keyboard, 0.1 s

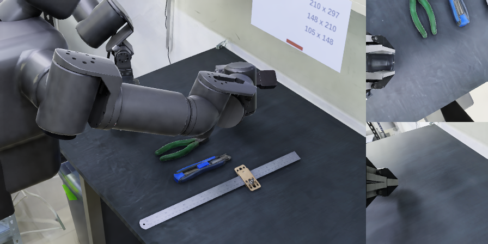R 114 976 1363, -9 82 56, 13 57 -81, 0. L -151 959 1237, 3 99 -17, -99 0 -17, 36. Camera 1020, 0 61 79, 100 0 0

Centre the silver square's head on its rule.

R> a1 s1 L> d8 w1 x15
